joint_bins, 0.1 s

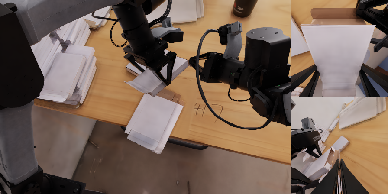R joints 28 104 50 27 -26 29, 383 -17 114, 49 77 -41, 48 -63 -61, 5. L joints -26 123 108 -80 25 10, 326 75 114, -26 -34 -90, -50 -75 43, 87. Camera 40 -10 558, 43 19 -88, 23 -97 -10

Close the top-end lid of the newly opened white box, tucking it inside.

126 124 125 128 126 126 115 128 127 127 129 128 128 216
